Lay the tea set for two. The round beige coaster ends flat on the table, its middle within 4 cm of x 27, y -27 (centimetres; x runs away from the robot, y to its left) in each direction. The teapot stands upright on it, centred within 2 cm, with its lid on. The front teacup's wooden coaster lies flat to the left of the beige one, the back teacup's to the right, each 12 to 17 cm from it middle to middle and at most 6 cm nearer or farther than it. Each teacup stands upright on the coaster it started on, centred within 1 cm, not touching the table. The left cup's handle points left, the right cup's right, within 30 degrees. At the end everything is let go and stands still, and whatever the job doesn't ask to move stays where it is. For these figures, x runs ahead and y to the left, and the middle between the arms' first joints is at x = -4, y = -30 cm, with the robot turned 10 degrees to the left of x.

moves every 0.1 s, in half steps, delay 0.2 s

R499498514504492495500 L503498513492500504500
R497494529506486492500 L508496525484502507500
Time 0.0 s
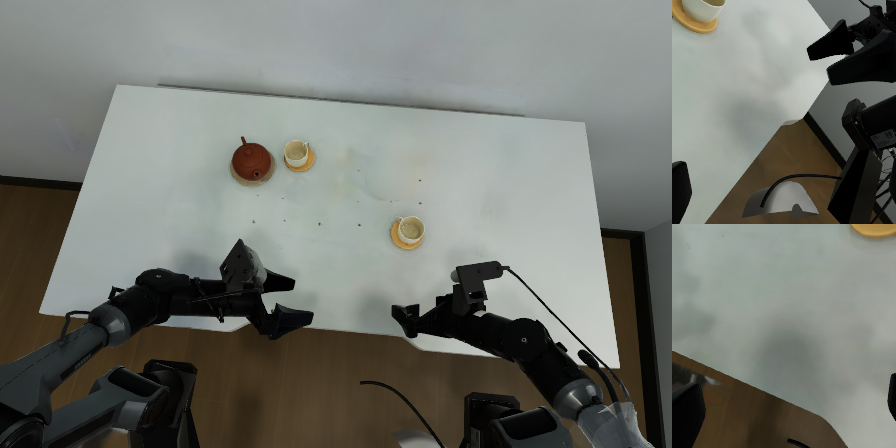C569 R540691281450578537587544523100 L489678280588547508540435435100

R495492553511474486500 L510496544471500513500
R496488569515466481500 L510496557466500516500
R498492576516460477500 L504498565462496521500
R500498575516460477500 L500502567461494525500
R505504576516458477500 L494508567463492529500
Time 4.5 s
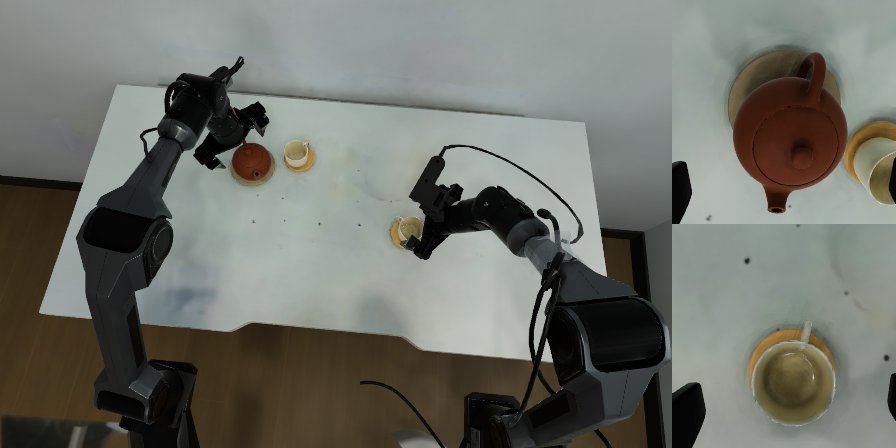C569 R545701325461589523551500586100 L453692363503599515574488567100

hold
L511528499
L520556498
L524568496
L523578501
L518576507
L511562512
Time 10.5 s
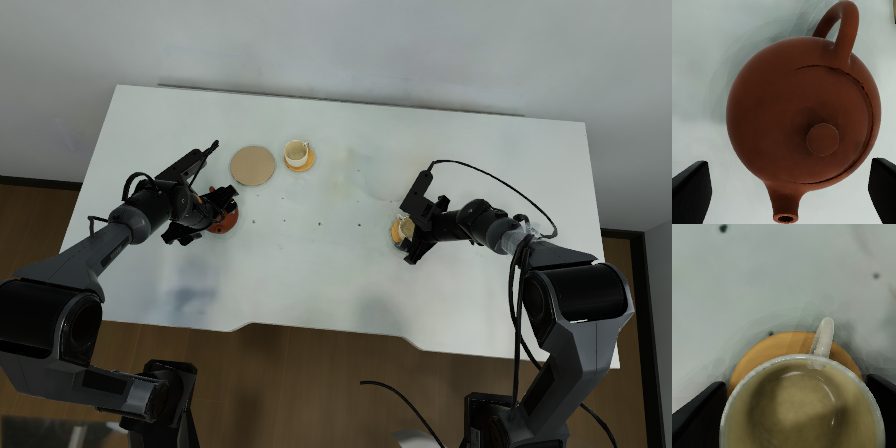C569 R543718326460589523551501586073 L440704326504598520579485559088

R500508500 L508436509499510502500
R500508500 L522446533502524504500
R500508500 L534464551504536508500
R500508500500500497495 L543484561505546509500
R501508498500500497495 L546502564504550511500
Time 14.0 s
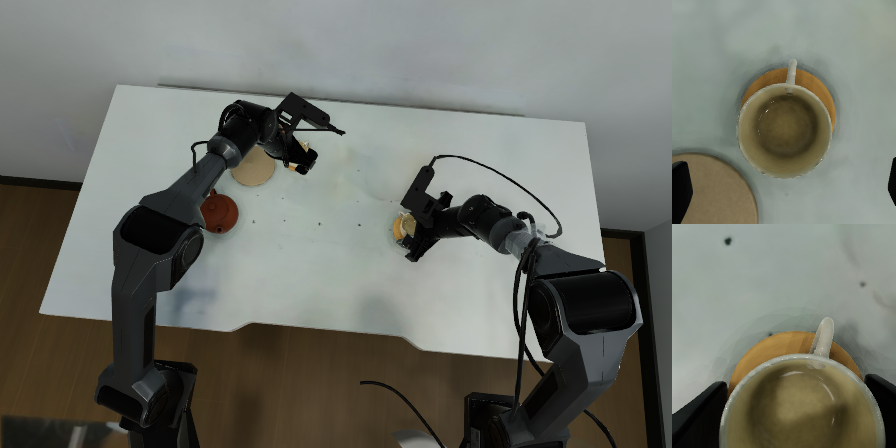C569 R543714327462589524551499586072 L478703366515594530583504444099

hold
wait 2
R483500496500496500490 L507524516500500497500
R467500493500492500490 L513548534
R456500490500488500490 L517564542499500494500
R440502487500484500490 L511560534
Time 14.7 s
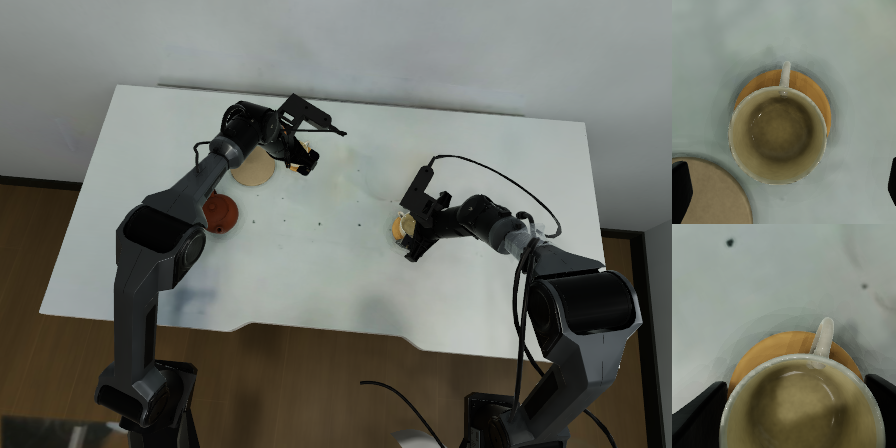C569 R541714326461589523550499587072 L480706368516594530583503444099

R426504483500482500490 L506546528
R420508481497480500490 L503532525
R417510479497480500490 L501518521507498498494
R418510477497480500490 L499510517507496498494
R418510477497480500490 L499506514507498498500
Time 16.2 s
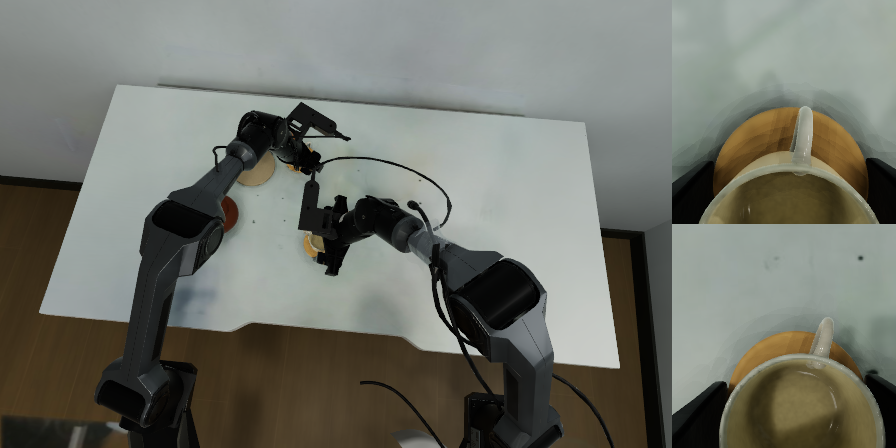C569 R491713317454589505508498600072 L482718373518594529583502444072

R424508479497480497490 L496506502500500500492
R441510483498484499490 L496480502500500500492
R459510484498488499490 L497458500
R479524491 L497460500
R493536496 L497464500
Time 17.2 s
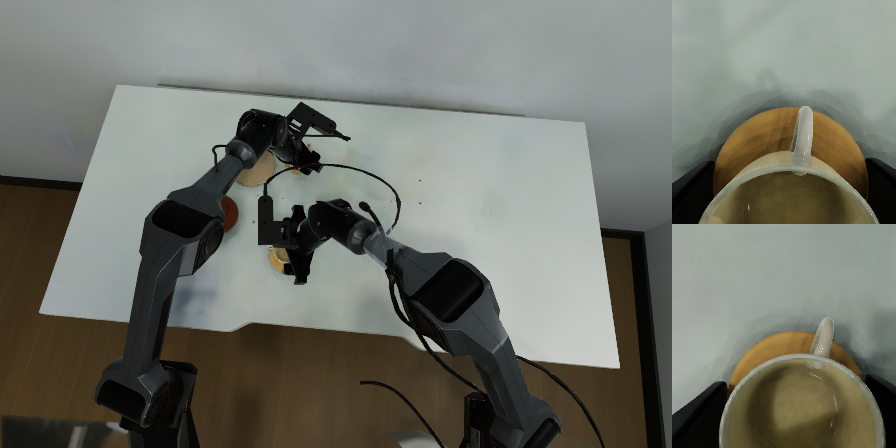C569 R476718312456590496493501600072 L482718372517595527583501444072

R496512505 L501478506
R497512503 L500488503
R497512503
R497510503
R497510503
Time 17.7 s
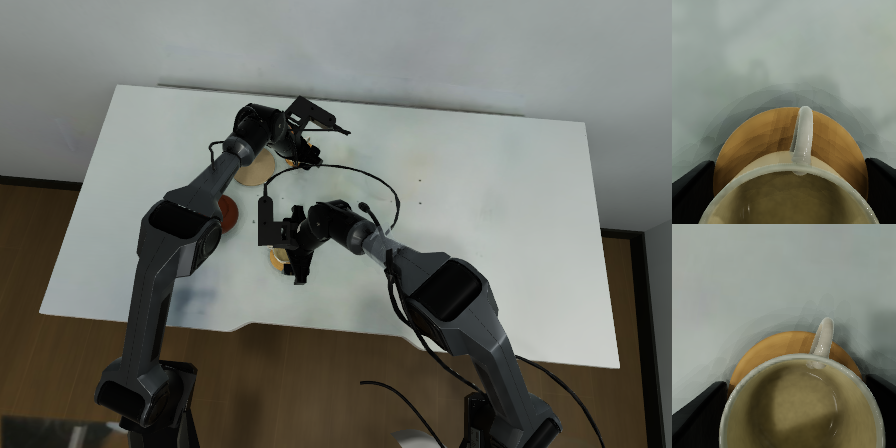C569 R476718312456590497493500600072 L482714373518594529583501444072

R499508502500502500514
R502508501
R503506500498502499525
R504506498498502499516
R511490496498500499509
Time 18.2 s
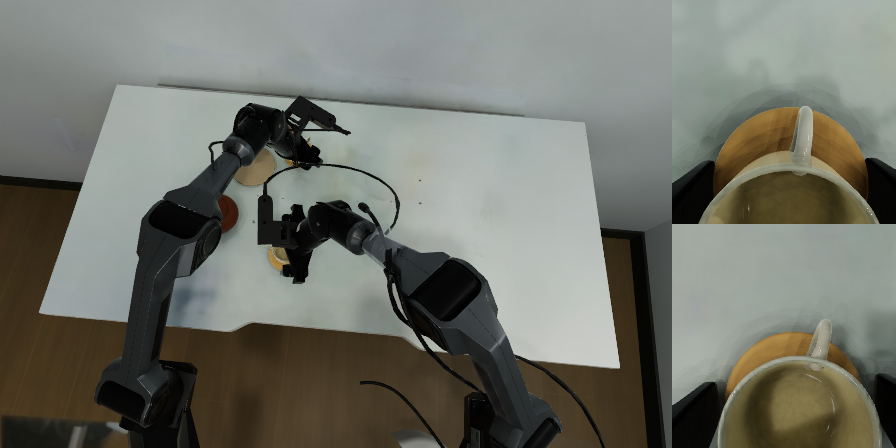C569 R475718313454589498494499600091 L482714373518594529583501444072

R519474495
R540456504498502496500
R558438514
R560436521501504496500
R571448530503506497500
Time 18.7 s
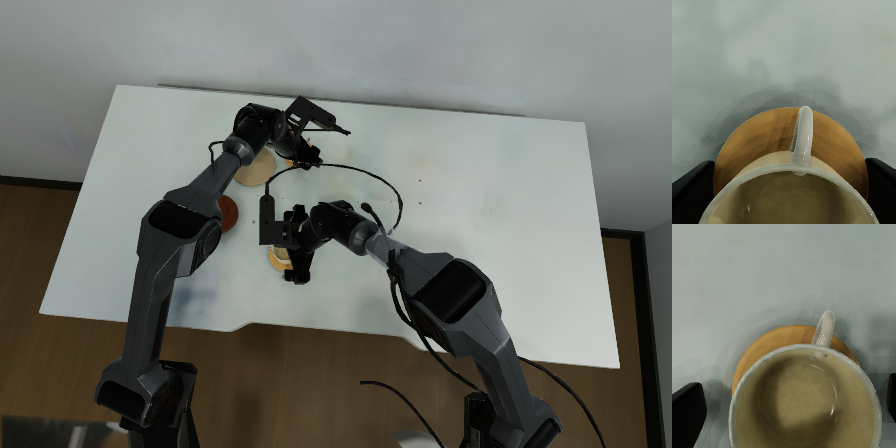C569 R479715313455589498494500600099 L482714373518594529583501444072

R578462531502508494500
R581472530502508494500
R586474531502506491500
R588474531504506493500
R587474527504506493500
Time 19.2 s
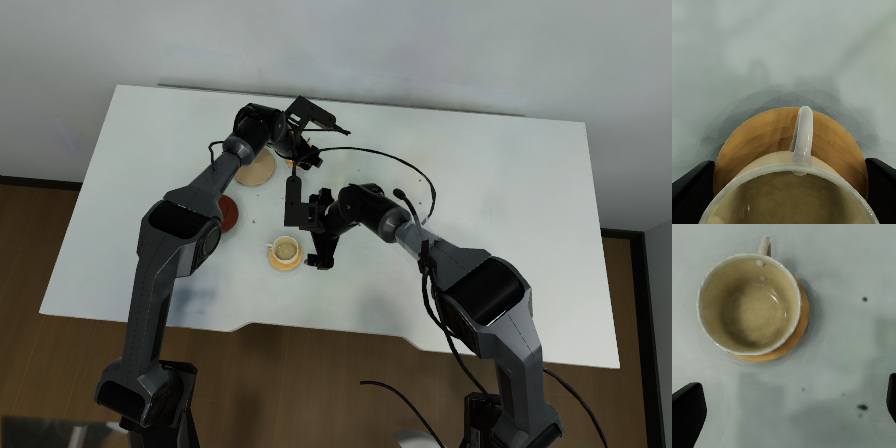C569 R493708320457590502502498600099 L482714373518594529583501444072

R589474524504506493500
R589474521502506491500
R589476518501506493500
R590476514501508493500
R592476511501508493500
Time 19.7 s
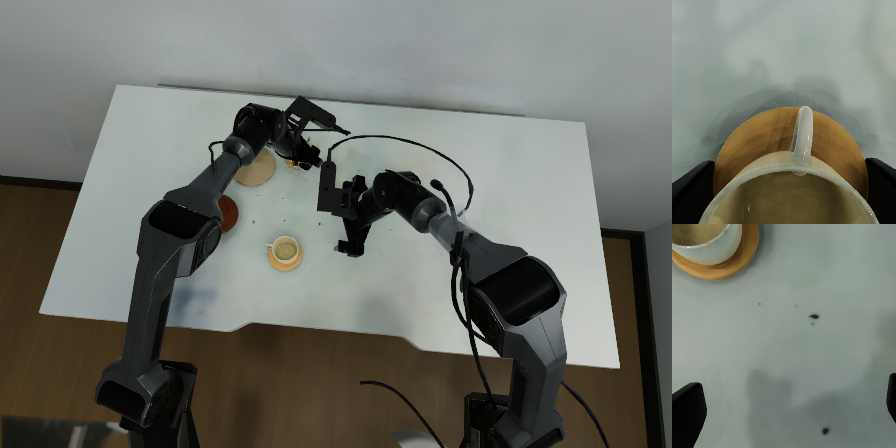C569 R509705326462592506508497600099 L482714373518594529583501444072

R590476509502506491500
R591476505502506491500
R594476502502506491500
R591478499499508492500
R592478495499508492500
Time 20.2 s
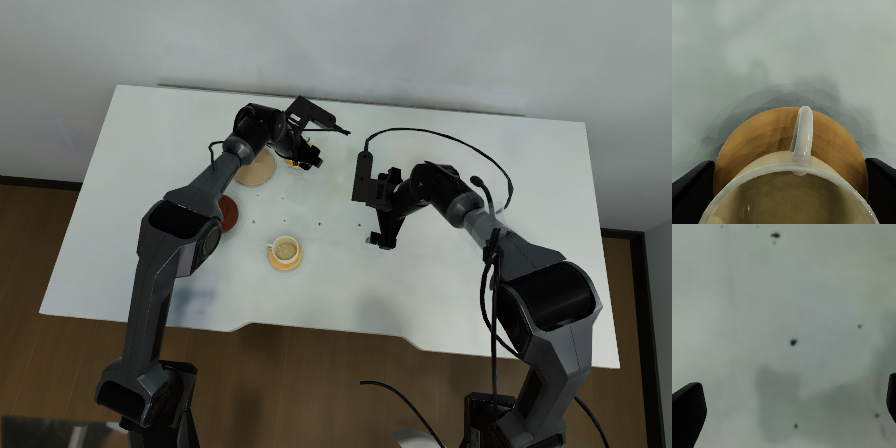C569 R527702329466594510516495599099 L482714373518594529583501444072

R594478489499508492500
R591480487499506492500
R591480484499508492500
R592480479499508492500
R589480477498508490500
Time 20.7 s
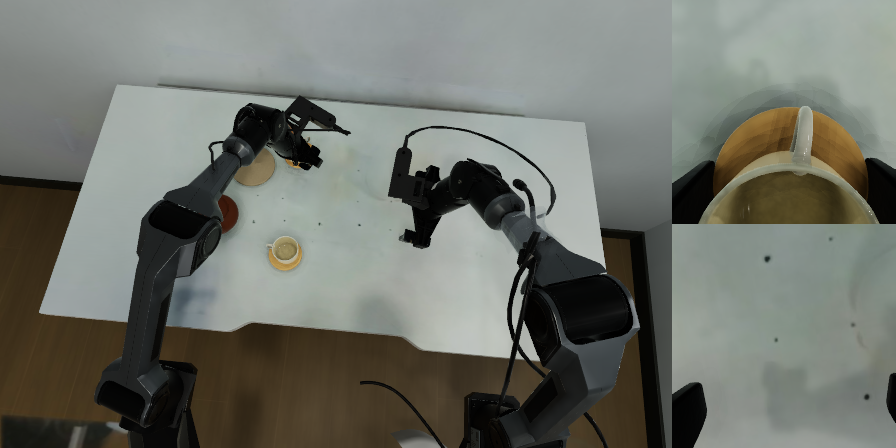C569 R544700329471595512523495597099 L482714373518594529583501444072

R588480474498508490500
R589480470498508490500
R586480467498508490500
R586480462496508492500
R585482459496508492500
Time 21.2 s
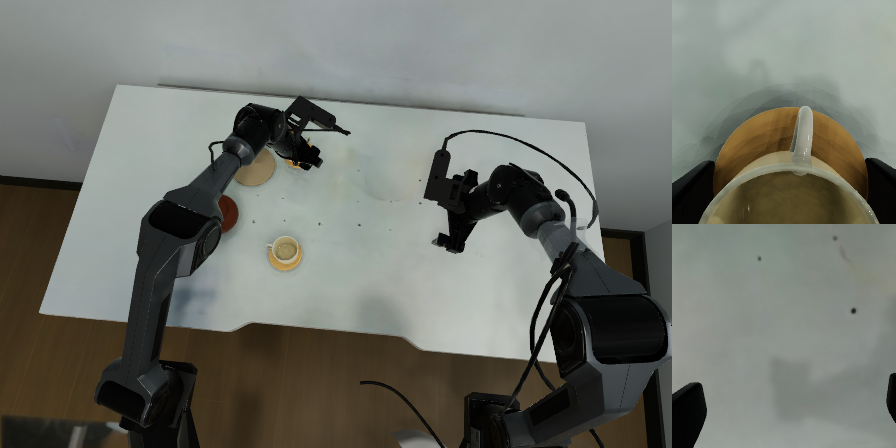C569 R561697325477596514531494595099 L482714373518594529583501444072

R582482456496508492500
R580484452496508492500
R577484450495510491500
R576484446495510491500
R574484441495510491500
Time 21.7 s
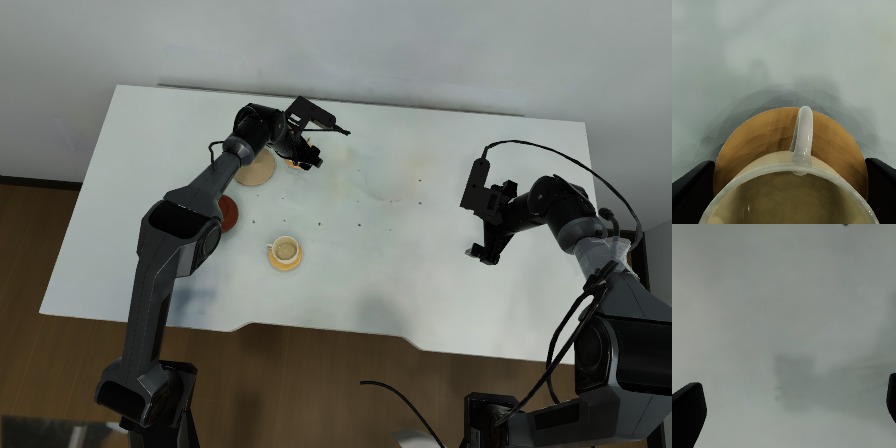C569 R577695318482597514538494592099 L482714373518594529583501444072

R572484437494510492500
R570486433494510492500
R567486431494510492500
R564488428492510491500
R559488424491510492500
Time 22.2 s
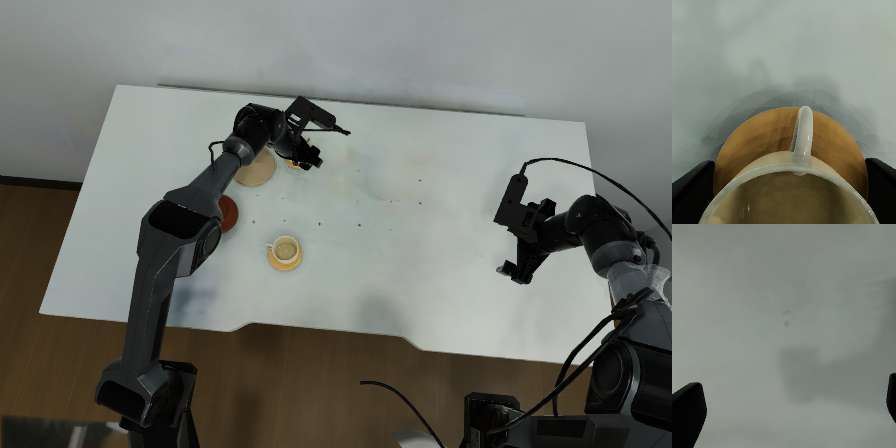C569 R592693307488598513547494588099 L482714373518594529583501444072

R556488422491510492500
R551488418492512494500
R548490416491512492500
R544490415489512494500
R537492417489510494500
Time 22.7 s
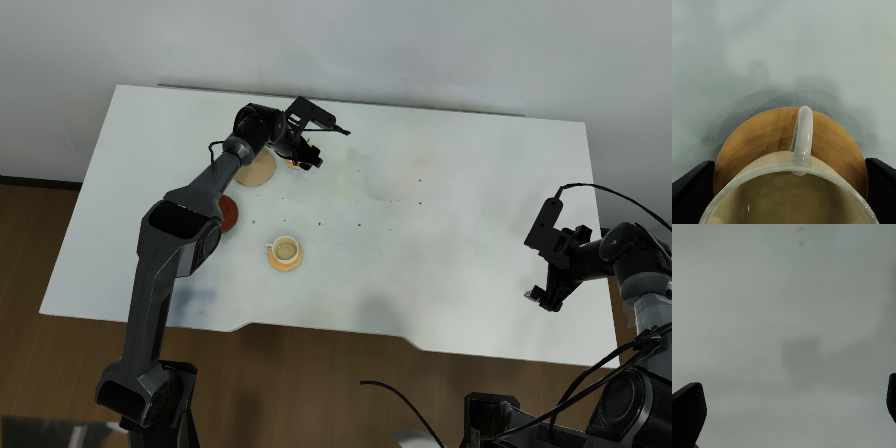C569 R603691294494599510555495583099 L482714373518594529583501444072

R526494436493506496500
R518494443493506496500
R515494447493506496500
R513494446493506496500
R511496452494504498500
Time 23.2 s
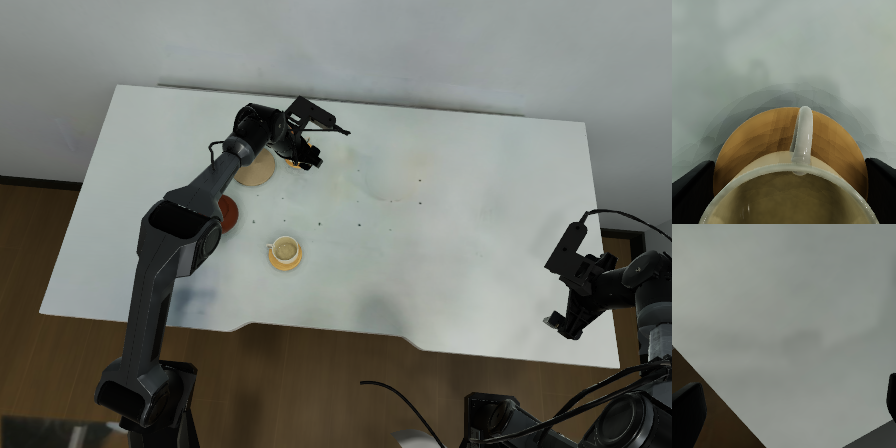C569 R609691283497600507561496579099 L482714373518594529583501444072

R506496464494502498500
R503496468
R503496468496502499500
R503496468494502501500
R503496468494502501500
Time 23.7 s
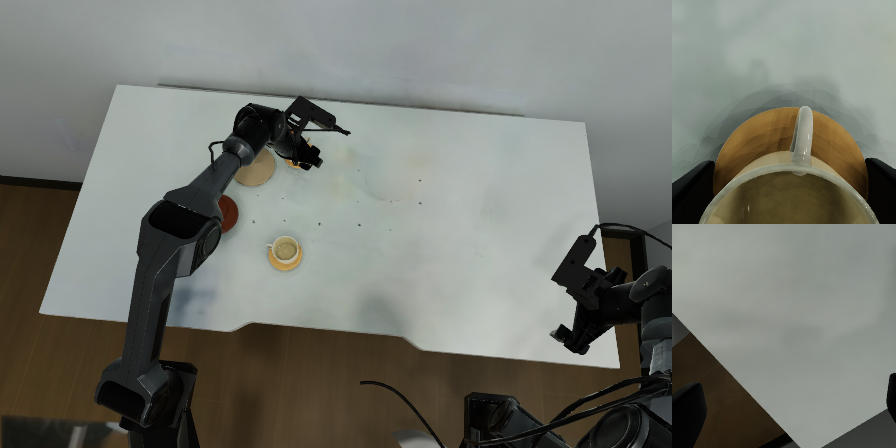C569 R611690277499600506563496577099 L482714373518594529583501444072

R503496468493502499500
R501496470494502498500
R500496474
R498496480
R497496485
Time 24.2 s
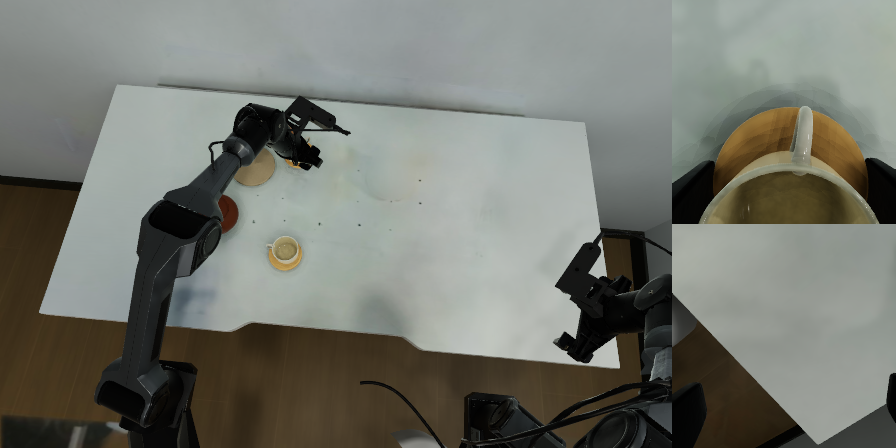C569 R612690274499600504565497576099 L482714373518594529583501444072

R497496487
R497496487
R497496487
R499498489
R499500492
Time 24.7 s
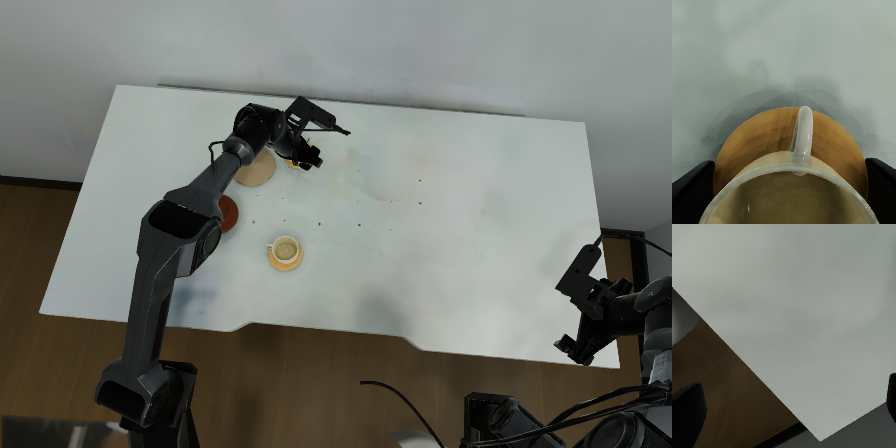C569 R611690273500600504565498576099 L482714373518594529583501444072

R500500497
hold
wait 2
L505500494
L513500487500504500490
L535500469502512501490
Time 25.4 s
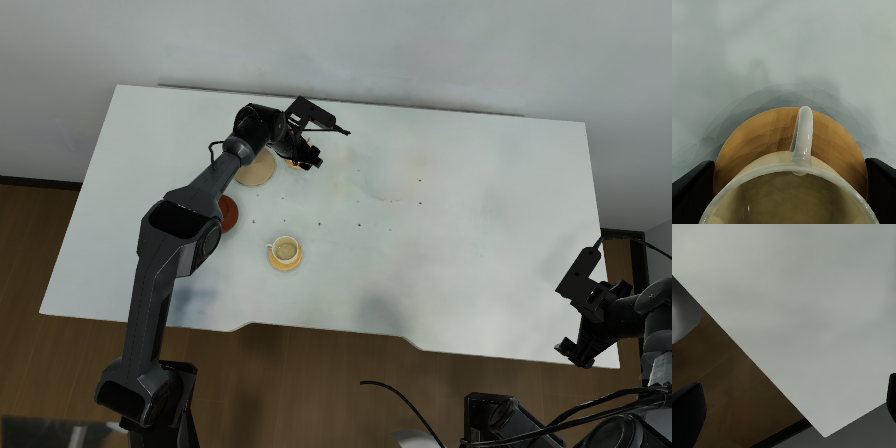C569 R611690272499600502565498576099 L482714372518594529583501444072

L557496456503520500490
L562492453504522498490
L566492451504524498490
L569492448504524498490
L566494448503524497490
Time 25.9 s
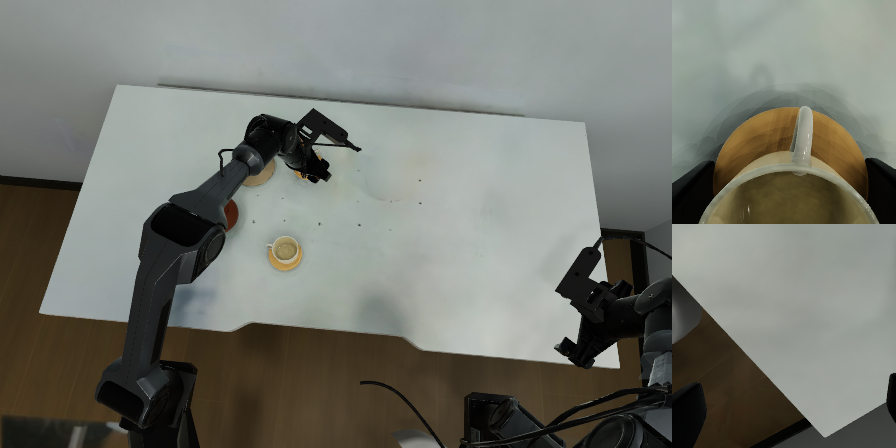C569 R611690272499600502565498576099 L490715364519595526576502435072

L570494443503524497490
L571494442501526496490
L568492445501524496490
L571492445501524496490
L570494443501524496490
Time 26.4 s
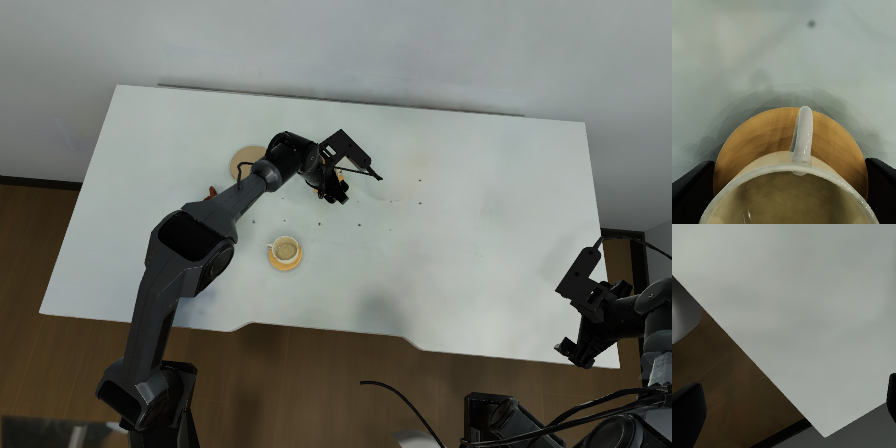C569 R611690272499600502565498576099 L502715352523595522564502423072

L568494445501524496490
L568494442501524496490
L569494440501524496490
L568494442501522496490
L569494440501524496490
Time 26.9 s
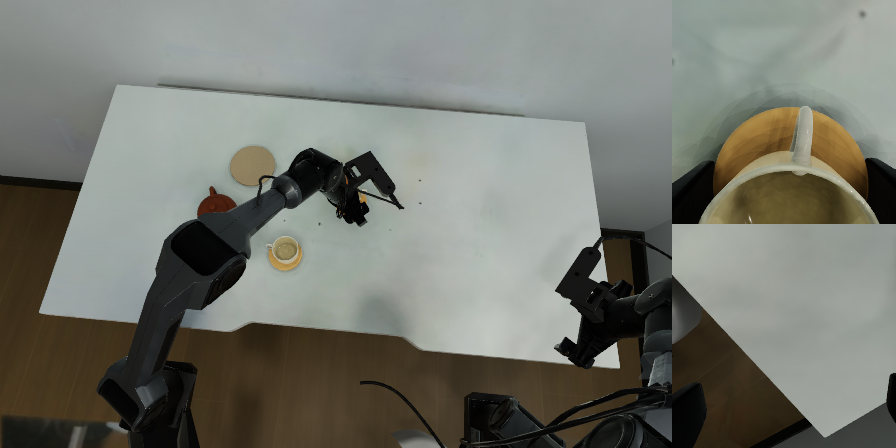C569 R611690272499600502565498576099 L514715341527595518550502414072

L571494439501524496490
L568494442501524496490
L571494442500524497490
L572496440500524497490
L567502441498524499490
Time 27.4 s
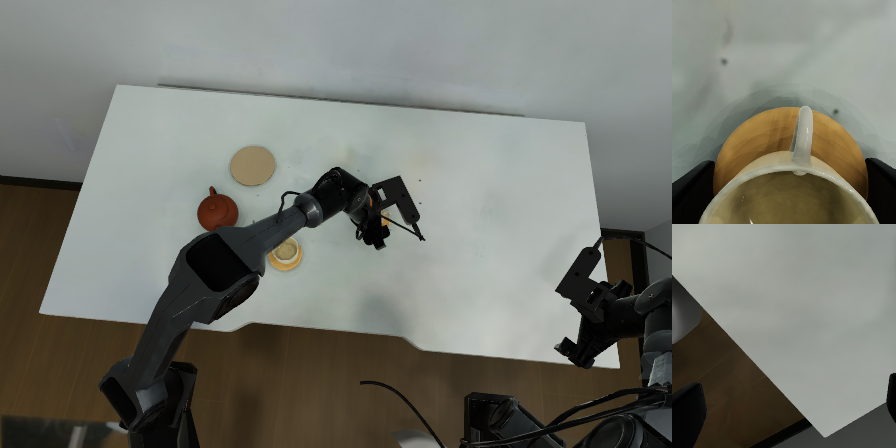C569 R611690272499600502565498576099 L527713329531594515535503406072

L565506437497524500490
L564506434497524500490
L563506435497524500490
L561504438497524500490
L559504440497524500490
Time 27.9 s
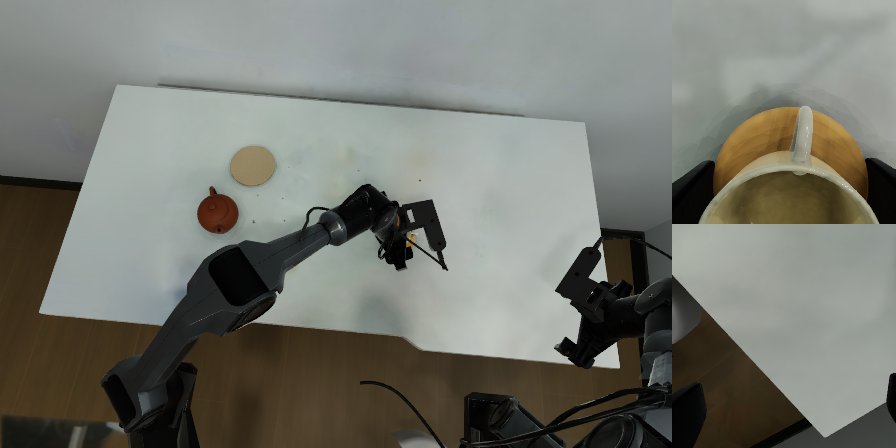C569 R611690272499600502565498576099 L540713318534594510520504402072

L546504453496518502490
L533506463494514501490
L519518477496508499490
L509530489
L505534494
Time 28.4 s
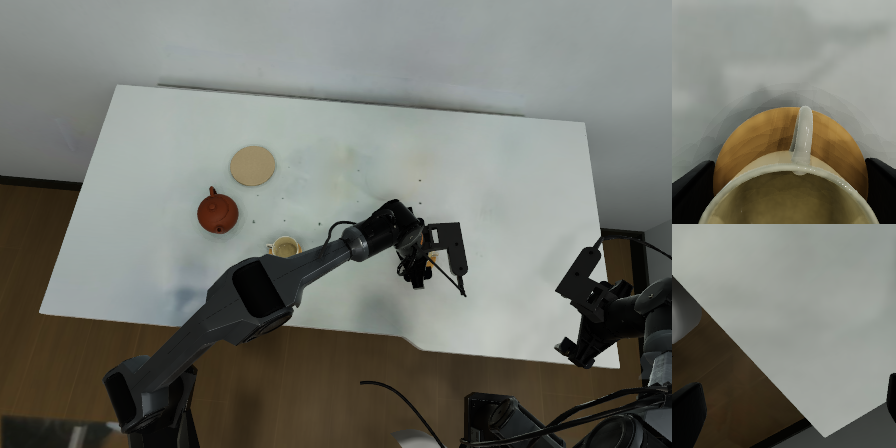C569 R611690272499600503565498576099 L548713310534594506508503400072

L505534494
L505526494
L504520495
L505514497
L507512495
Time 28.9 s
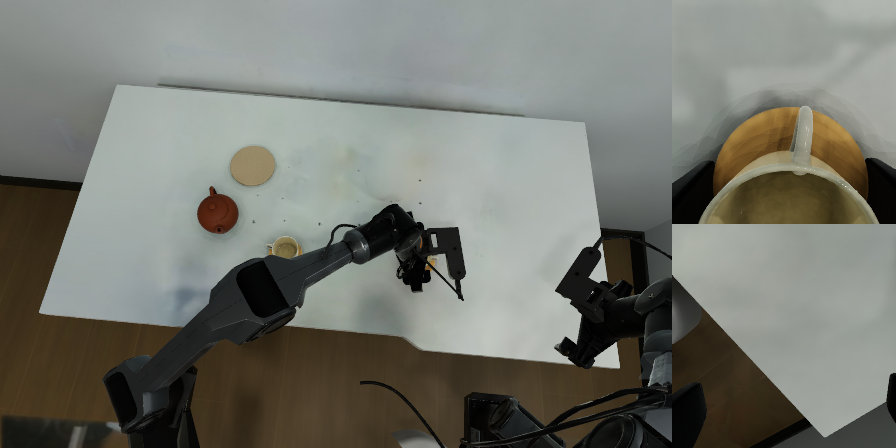C569 R611690272500600503565498576099 L549717310534594505507503400072

L504512495
L505510497
L505508497
L504508495
L505506497498500499514
